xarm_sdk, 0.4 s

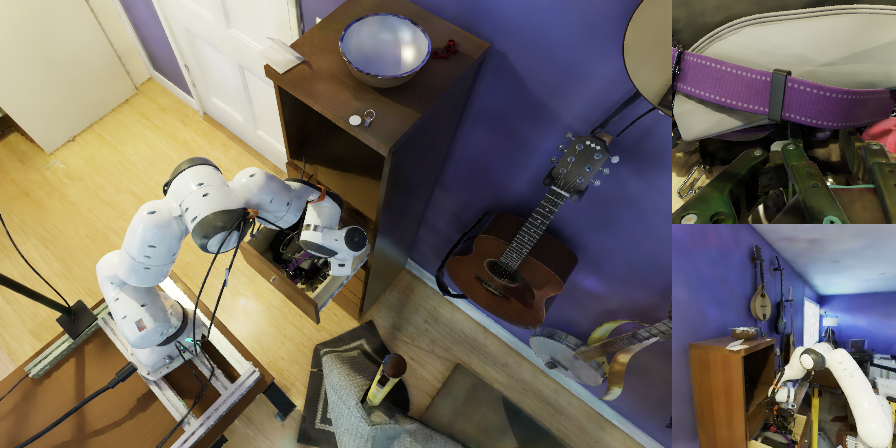R 502 -127 -34, 2 37 -93, 100 5 4, 32. Camera 108 -554 1327, 33 31 -89, 69 -72 0
arm.set_servo_cartesian([501.7, -127.2, -34.5, 177.7, -21.6, 93.6])
arm.set_gripper_position(313)

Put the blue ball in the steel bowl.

arm.set_servo_cartesian([502.3, -123.2, -38.9, 176.4, -24.1, 95.5])
arm.set_gripper_position(316)
